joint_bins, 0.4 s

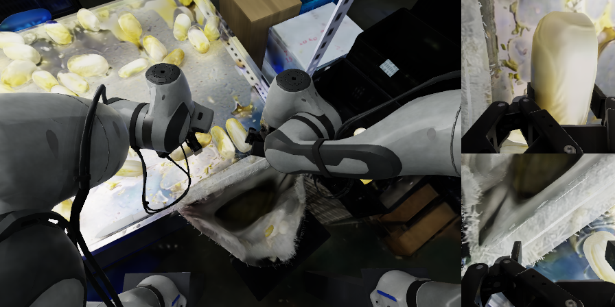R joints 34 21 7 -120 -1 140 53, 446 14 106, -2 2 -100, 20 98 2, 88. L joints -3 5 -9 -142 1 147 46, 465 264 115, 0 -1 -100, 85 53 0, 57. Camera 132 140 830, 38 -1 -92, -2 -100 0

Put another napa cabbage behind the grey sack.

126 106 118 90 139 145 164 255 123 130 130 131 128 127 65 49
